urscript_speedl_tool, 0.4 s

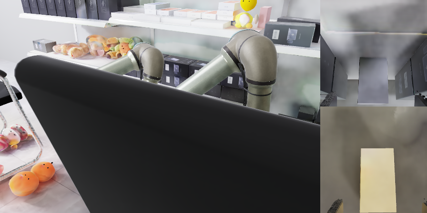R 511 843 856, 21 94 -26, -78 0 -63, 84. L 3 765 1496, 51 44 74, -83 0 56, 84. Camera 1012, 0 45 89, 100 0 0

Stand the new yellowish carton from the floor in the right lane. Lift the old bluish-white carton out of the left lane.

speedl(in_tool([-0.031, -0.004, 0.179, 0.00, 0.00, 0.00]), a=5) # right
rq_move(8) # right
speedl(in_tool([-0.066, -0.002, 0.188, 0.13, -0.14, 0.07]), a=5) # left
rq_move(8) # left
